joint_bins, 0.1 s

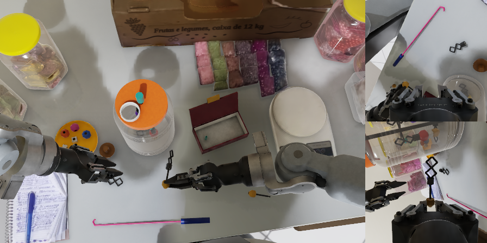R joints -51 33 -35 115 137 -28 2, 247 59 118, 6 97 -24, -32 -21 -92, 17. L joints 95 18 -32 -123 98 -34 -31, 290 174 160, -5 -56 -82, 79 48 -38, 30. Camera 100 53 980, 32 -6 -95, -17 -99 0

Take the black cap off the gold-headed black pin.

128 128 129 128 95 131 113 4 127 128 130 128 147 145 121 76
